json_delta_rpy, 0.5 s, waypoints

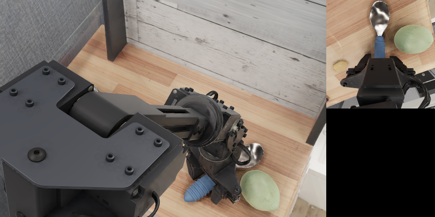R 267 -43 17, 1 -1 -100, -44 -90 1, 40. Camera -7 -115 606, 50 26 -83, 46 -89 0

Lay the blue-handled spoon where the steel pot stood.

{"arm": {"grip": 0.00}}
